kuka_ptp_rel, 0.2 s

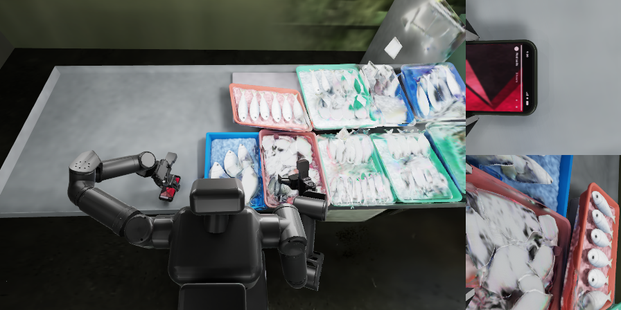R joints 22 -12 -28 -151 0 71 42, 356 -328 169, 77 23 -59, 27 -96 -2, 107. L joints 81 118 51 -111 133 41 44, 325 273 39, 0 0 -100, -23 -97 0, 74. Camera -181 -36 1248, 51 -2 -86, 0 -100 2

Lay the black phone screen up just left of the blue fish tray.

L: PTP_REL {A1 1.83, A2 2.38, A3 0.49, A4 -0.48, A5 3.15, A6 -4.76, A7 2.88}
L: GRIP(54.7)
